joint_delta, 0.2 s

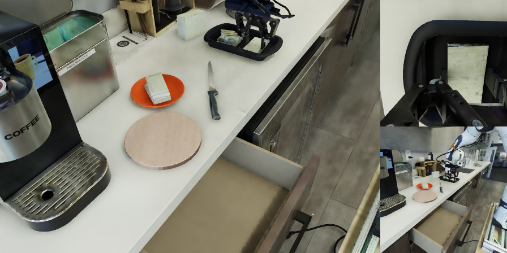R joints -9 28 -20 -107 14 134 49, 566 -300 226, 0 0 -100, 100 6 0, 54. Camera 108 590 790, 47 -56 -68, -79 -61 -5

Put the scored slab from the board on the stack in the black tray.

R502493498498497495502511
